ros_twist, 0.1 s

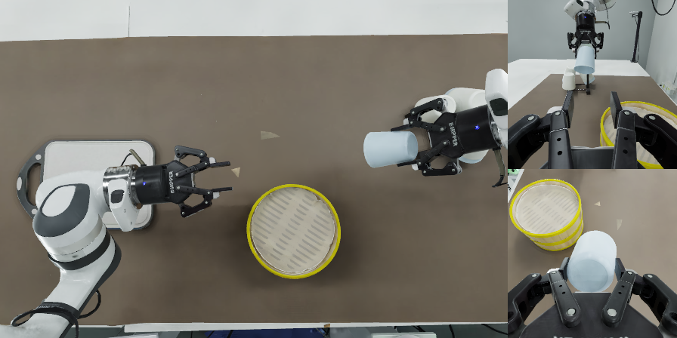R 561 -271 244, -9 66 -75, 99 13 0, 67. L 506 74 270, 9 -100 0, -100 -9 0, 44. Camera 457 11 896, 10 1 -99, -2 -100 -2

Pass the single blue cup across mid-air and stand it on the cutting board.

right_twist: {linear: {x: -0.006, y: 0.142, z: 0.014}, angular: {x: 0.50, y: 0.07, z: -0.05}}
right_gripper: {position: 0.027}
left_twist: {linear: {x: 0.000, y: 0.000, z: 0.000}, angular: {x: 0.00, y: 0.00, z: 0.00}}
left_gripper: {position: 0.045}
